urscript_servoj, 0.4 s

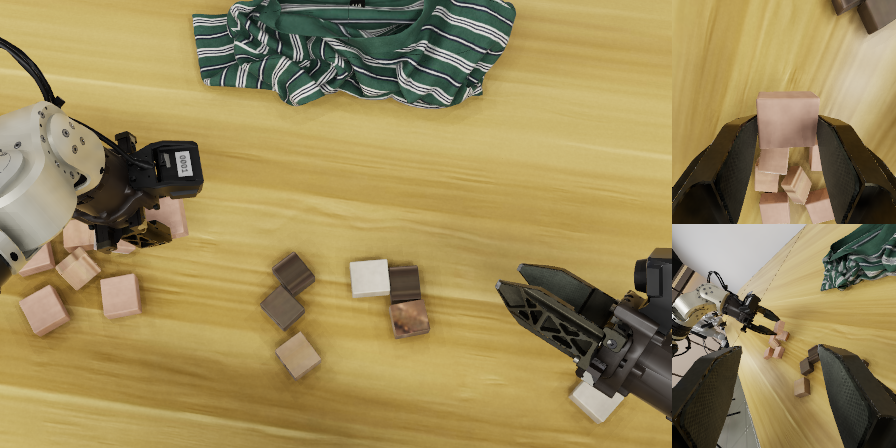R joints -3 -46 5 5 70 40 49, 273 -124 176, 46 87 -15, 52 -40 -75, 47. L joints -41 46 -48 19 -3 38 -61, 314 166 75, 10 -27 -96, -94 -35 0, 34. Camera 93 -19 774, 32 5 -95, 16 -99 0
servoj([-0.0442, -0.7948, 0.0899, 0.0898, 1.2213, 0.7020, 0.8512]) # right
rq_move(107) # right
servoj([-0.7176, 0.7995, -0.8461, 0.3390, -0.0564, 0.6684, -1.0584]) # left
rq_move(146) # left

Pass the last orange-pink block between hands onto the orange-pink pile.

servoj([-0.0201, -0.8227, 0.0629, 0.0744, 1.1915, 0.6585, 0.8521]) # right
rq_move(105) # right
servoj([-0.8144, 0.7441, -0.9175, 0.5260, 0.0018, 0.6103, -1.1164]) # left
rq_move(255) # left
